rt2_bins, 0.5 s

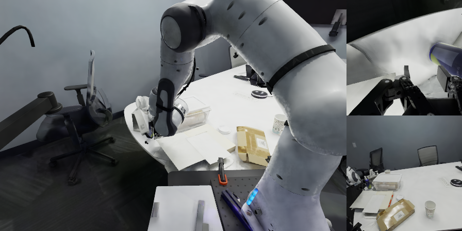R 534 360 70, 36 14 -92, 87 32 38, 46. Camera -267 304 670, 86 -5 -51, -6 -100 0

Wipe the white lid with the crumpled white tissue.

0 105 121 190 128 128 128 123
